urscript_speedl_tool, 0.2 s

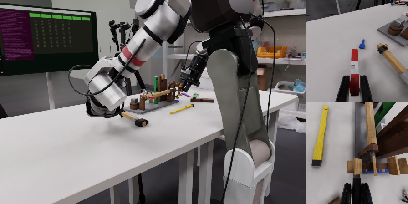R 169 246 1304, -51 81 -28, -74 -24 63, 15. L -193 257 892, -22 53 82, 97 0 26, 15. Camera 316, 0 24 97, 100 0 0

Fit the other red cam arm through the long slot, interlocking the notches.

speedl(in_tool([0.001, 0.001, -0.002, 0.00, 0.00, 0.00]), a=5) # right
rq_move(228) # right
speedl(in_tool([0.095, 0.045, -0.011, -0.14, -0.02, 0.37]), a=5) # left
rq_move(255) # left
